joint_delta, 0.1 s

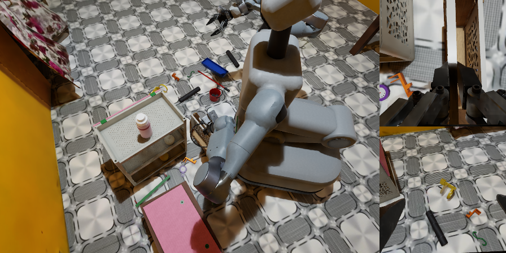R joints -134 51 111 123 52 -32 -51, 302 -449 534, 77 31 -57, 39 -92 2, 101. L joints 5 -32 89 -134 -79 21 -48, 233 75 230, 33 -33 -88, -71 -70 -1, 9. Camera 208 707 1366, 9 -49 -87, -98 -18 0

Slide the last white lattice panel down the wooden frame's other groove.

L505496503507506494502491
